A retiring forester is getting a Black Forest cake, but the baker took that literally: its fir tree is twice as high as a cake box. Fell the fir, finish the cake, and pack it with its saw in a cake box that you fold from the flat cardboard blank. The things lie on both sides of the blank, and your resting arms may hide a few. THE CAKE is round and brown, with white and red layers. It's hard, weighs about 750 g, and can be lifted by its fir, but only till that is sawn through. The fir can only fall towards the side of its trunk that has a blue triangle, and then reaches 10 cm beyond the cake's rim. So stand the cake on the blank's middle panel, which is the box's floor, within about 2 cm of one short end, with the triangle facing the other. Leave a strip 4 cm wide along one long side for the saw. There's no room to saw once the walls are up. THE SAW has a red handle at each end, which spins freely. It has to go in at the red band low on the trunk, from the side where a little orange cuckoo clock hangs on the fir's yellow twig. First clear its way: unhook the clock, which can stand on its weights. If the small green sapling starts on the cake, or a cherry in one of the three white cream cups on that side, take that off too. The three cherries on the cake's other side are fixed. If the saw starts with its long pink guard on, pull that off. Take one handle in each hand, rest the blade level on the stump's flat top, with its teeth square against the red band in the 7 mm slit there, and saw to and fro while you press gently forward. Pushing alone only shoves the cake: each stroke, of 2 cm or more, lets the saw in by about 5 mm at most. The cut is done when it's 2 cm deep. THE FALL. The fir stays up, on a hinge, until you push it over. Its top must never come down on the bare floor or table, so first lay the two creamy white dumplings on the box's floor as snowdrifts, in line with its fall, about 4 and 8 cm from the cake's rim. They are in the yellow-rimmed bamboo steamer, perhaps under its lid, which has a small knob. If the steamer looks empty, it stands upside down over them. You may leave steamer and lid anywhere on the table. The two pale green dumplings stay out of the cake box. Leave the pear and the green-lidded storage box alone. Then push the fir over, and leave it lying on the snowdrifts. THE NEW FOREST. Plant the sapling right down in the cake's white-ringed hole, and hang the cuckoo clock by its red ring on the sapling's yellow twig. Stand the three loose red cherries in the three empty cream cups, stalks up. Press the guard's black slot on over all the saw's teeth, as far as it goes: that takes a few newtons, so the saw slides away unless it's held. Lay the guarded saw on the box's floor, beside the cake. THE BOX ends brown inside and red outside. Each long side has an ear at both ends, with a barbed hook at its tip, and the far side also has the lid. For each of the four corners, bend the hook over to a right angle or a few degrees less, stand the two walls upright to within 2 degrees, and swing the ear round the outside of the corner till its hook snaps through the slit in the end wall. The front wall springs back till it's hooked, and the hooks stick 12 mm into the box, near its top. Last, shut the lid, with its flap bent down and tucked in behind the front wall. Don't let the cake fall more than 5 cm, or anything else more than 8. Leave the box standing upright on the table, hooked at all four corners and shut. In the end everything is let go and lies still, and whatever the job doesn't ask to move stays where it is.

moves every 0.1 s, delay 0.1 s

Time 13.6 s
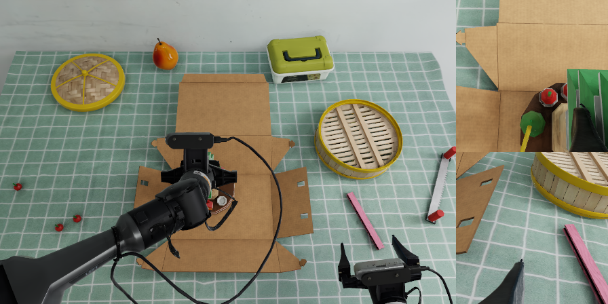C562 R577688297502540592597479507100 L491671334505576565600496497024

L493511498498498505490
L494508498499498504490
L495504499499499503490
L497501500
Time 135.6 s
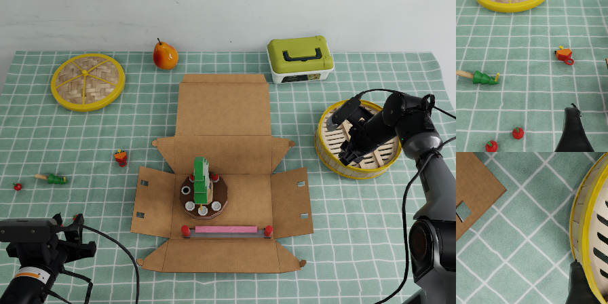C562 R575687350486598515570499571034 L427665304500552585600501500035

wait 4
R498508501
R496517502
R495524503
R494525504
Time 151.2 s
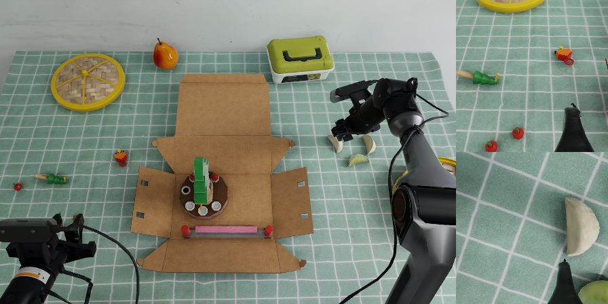C562 R581697368493598518593500537048 L427665304500552585600501500035

R497526511501494500500
R498520510502495501500
R497518508502497501500
R496516507
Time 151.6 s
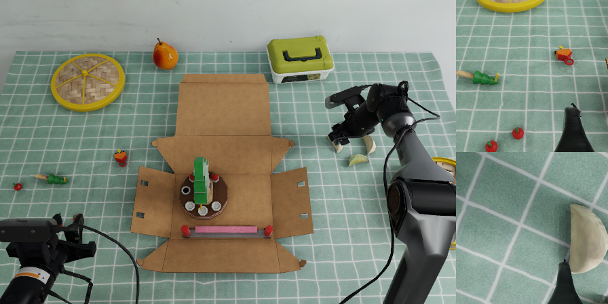C562 R581705370493598517591500542048 L427665304500552585600501500035

R497516506
R497514504
R497512503
R496510503
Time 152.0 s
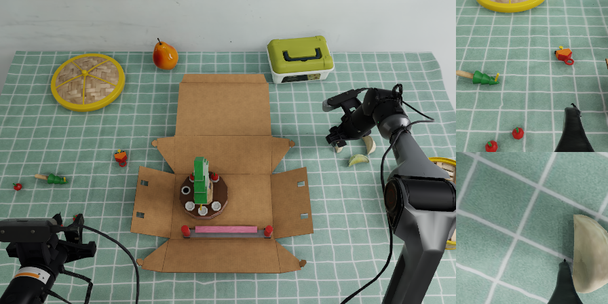C562 R581709372493598517590499543048 L427665304500552585600501500035

R496510504
R496510503
R497509503
R497506502
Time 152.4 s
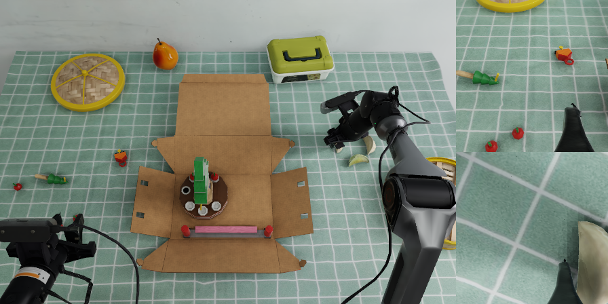C562 R580712372493598517590499543048 L427665304500552585600501500035

R497503502
R498502501
R498502501
R498502501
R498501501
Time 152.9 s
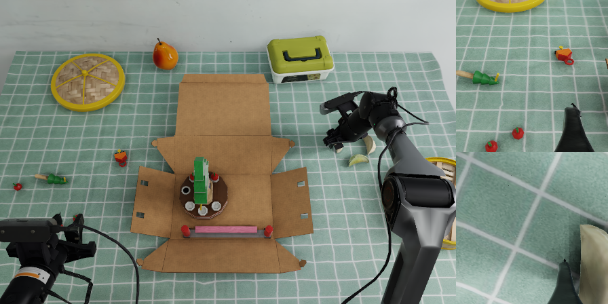C562 R580713373493598517590499543048 L427665304500552585600501500035

R498501501
hold
hold
hold
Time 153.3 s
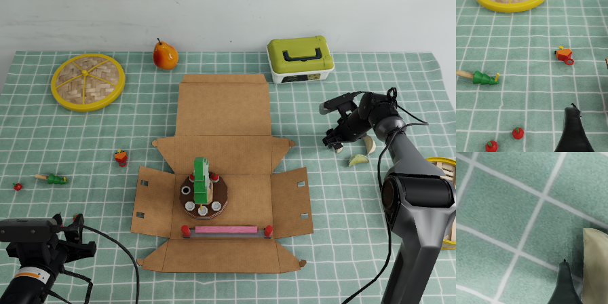C562 R580714373492598518590500543048 L427665304500552585600501500035

R500500500500500500495
R500500500500500500495
R500500500500500500492
R500500500500500500492
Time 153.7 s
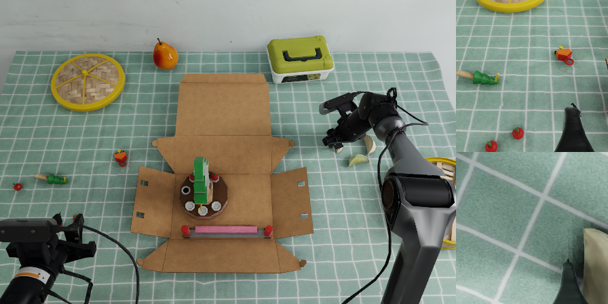C562 R580714373492598518590500543042 L427665304500552585600501500035

R500500500500500500492
R500500500500500500492
R500500500500500500492
R500500500500500500492
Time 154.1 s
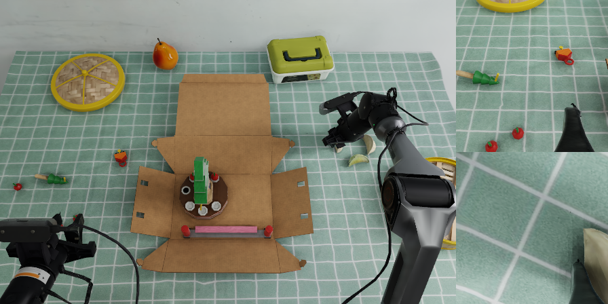C562 R580714373492598518590500543031 L427665304500552585600501500035

R500500500500500500492
R501500500500500500492
R501500500500500500492
R501500500500500500492
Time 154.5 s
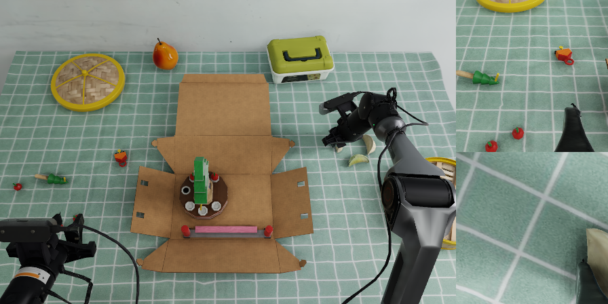C562 R579714373491598518590500543025 L427665304500552585600501500035

R500500500500500500495
R500500500500500500506
R500492500
R500484500
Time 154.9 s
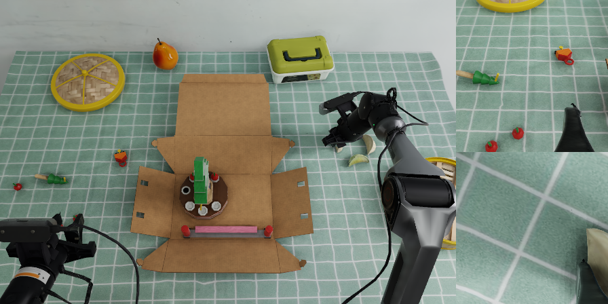C562 R579714373491598518590500543025 L427665304500552585600501500035

R500472499
R500461499
R501460498
R501464498
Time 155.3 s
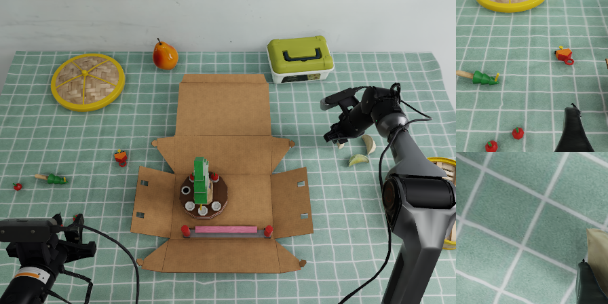C562 R579708373491598517590501544025 L427665304500552585600501500035

R502476498
R502485499
R502490499
R501491499
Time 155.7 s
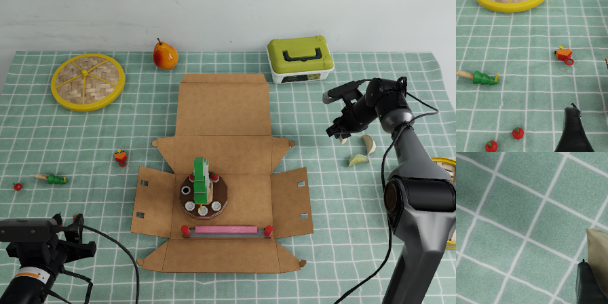C562 R579702373490598517590501544025 L427665304500552585600501500035

R501491499
R501491499
R502492500
R501495500
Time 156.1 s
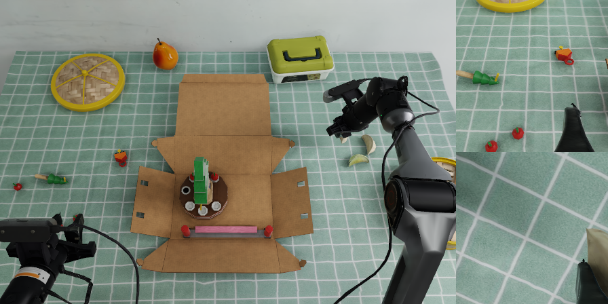C562 R579701373491598518590501543025 L427665304500552585600501500035

R501497500
hold
hold
hold
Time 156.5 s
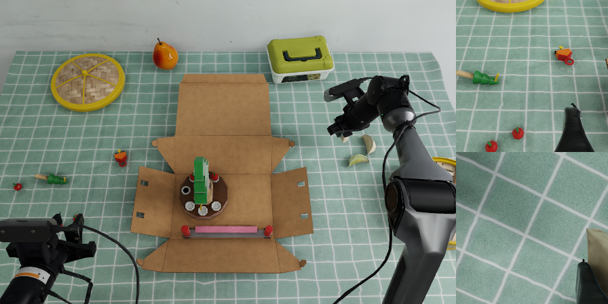C562 R579700373491598518590500543025 L427665304500552585600501500035

hold
R493498494500502500500
R486496488500504500500
R476495482500507499500
R469496479501509499500
R466497478502510500500
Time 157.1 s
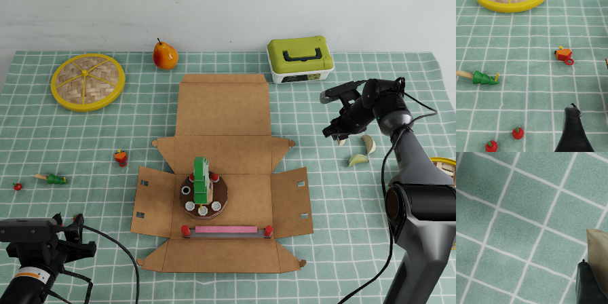C562 R574698368493598517592500538025 L427665304500552585600501500035

R466499479502510500500
R465501480502510500500
R464503480501510500500
R463504480501510500500
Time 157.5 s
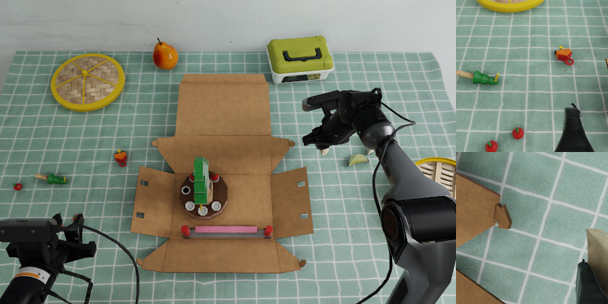C562 R562696361496598519596499528025 L427665304500552585600501500035

R474504486501507500500
R475506486501507501500
R471507484501507501500
R467509480500508501500
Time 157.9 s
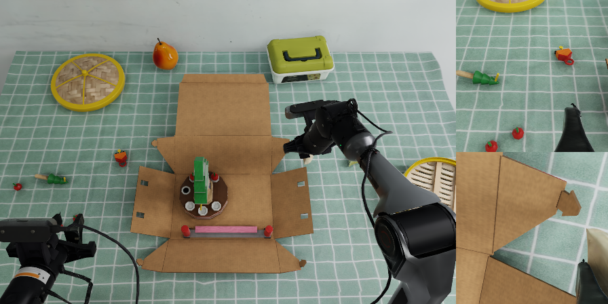C562 R552697355498598519598498520025 L427665304500552585600501500035

R473507485500505501500
R474508484500505501500
R472509481501506501500
R469511477500507501500
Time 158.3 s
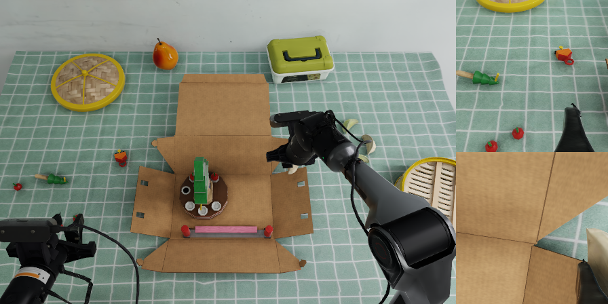C562 R542699349499598519599499513025 L427665304500552585600501500035

R476509483500505501500
R477511481500505501500
R475512478501506501500
R474514476501506501500
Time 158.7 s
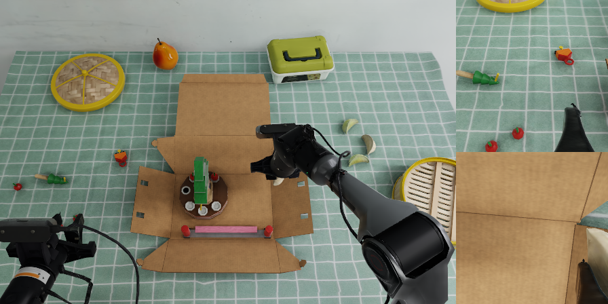C562 R534701342500598518600499507025 L427665304500552585600501500035

R481510483500504501500
R485510486500504501500
R487511487501503500500
R491511489501503500500
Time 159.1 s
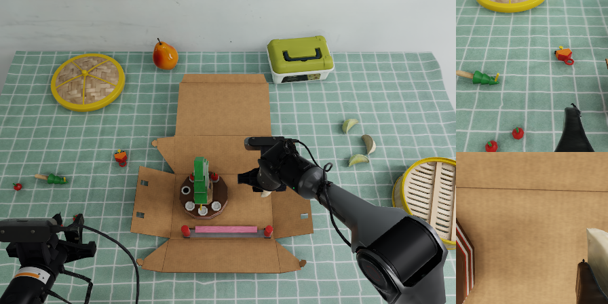C562 R527704335500598519600499501025 L427665304500552585600501500035

R493513492
R496515496
R497516497
R499516498
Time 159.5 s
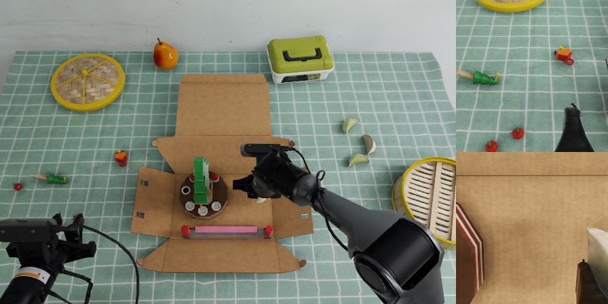C562 R525706333501598520600500499025 L427665304500552585600501500035

R499518498
R500518499
R500518499
R500518499
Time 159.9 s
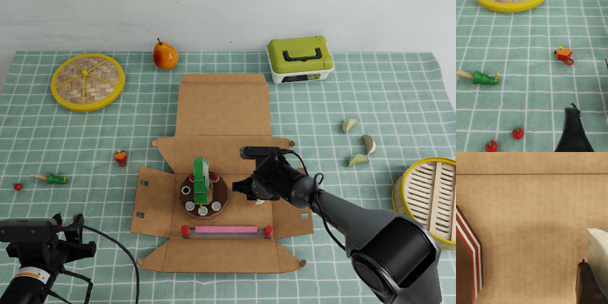C562 R524709333500598521600500499025 L427665304500552585600501500035

R501515498
R501512498
R501510498
R500509498
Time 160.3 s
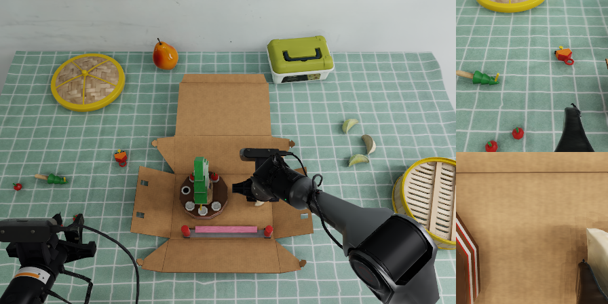C562 R524710333500598521600500499025 L427665304500552585600501500035

R501509498
R501507498
R500504499
hold
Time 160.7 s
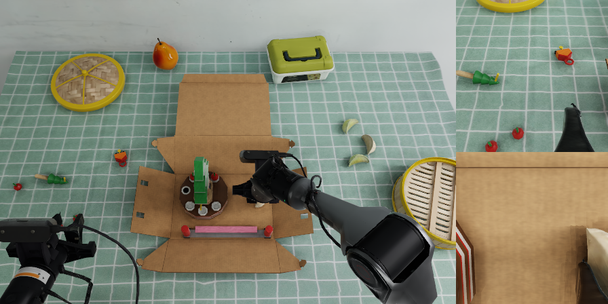C562 R524712333501598520600499499025 L427665304500552585600501500035

hold
hold
R500500500500501500514
R500500500500501500512
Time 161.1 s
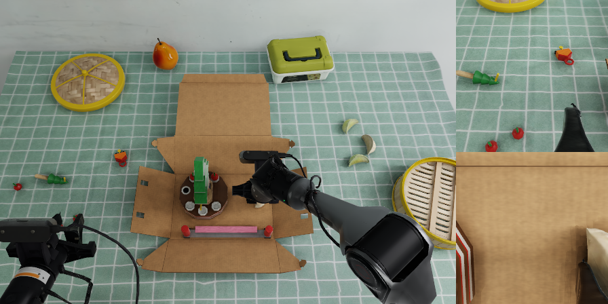C562 R524713333501598520600499499028 L427665304500552585600501500035

R500500500500500500506
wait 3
R500494500
R500488500
R500477500
